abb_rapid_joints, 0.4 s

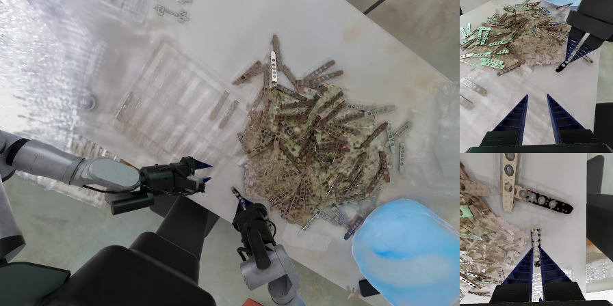R joints -14 -52 36 -137 -44 86 81, 210 -145 36, 5 16 -98, -94 35 1, 15. L joints -38 66 -79 -135 3 33 43, 251 25 74, 36 -68 -64, -89 -46 0, 42. Camera 449 70 756, -15 -10 -98, 54 -84 0
T_ROB_R: MoveAbsJ [-13.7,-51.7,36.0,-136.6,-44.1,85.9,80.8], vmax, fine, tool0;
T_ROB_R: g_MoveTo 14.9;
T_ROB_L: MoveAbsJ [-38.3,66.4,-79.3,-134.8,2.8,32.7,42.8], vmax, fine, tool0;
T_ROB_L: g_MoveTo 41.5;

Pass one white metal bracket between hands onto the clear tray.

T_ROB_R: MoveAbsJ [-14.6,-52.4,34.6,-138.4,-45.7,87.4,81.6], vmax, fine, tool0;
T_ROB_R: g_MoveTo 0.0;
T_ROB_L: g_MoveTo 41.6;
